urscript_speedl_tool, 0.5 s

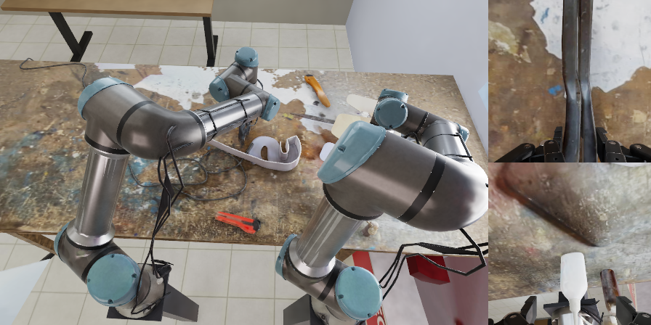R 372 885 413, -21 75 -63, 95 0 -31, 88. L 7 957 764, 0 100 -2, 100 0 -1, 40. Camera 993, 0 86 50, 100 0 0

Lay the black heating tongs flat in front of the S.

speedl(in_tool([0.000, 0.000, 0.000, 0.00, 0.00, 0.00]), a=5) # right
rq_move(0) # right
speedl(in_tool([-0.001, 0.001, -0.040, -0.01, -0.01, 0.41]), a=5) # left
rq_move(255) # left
